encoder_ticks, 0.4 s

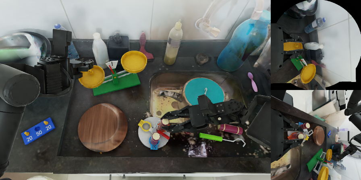R joints -27 -44 39 -131 -29 49 43, 351 44 66, 2 82 -57, 100 -3 0, 31. L joints -39 62 -14 -105 88 67 24, 579 359 162, 75 -14 -65, -19 -98 0, 33. Camera 140 162 691, 50 -1 -87, -1 -100 0
1736,1550,2489,557,1720,2607,2541,31,1604,2753,1890,852,3054,2811,2317,33

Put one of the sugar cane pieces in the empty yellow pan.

1723,1555,2476,544,1706,2631,2543,0,1604,2753,1890,852,3054,2811,2317,34
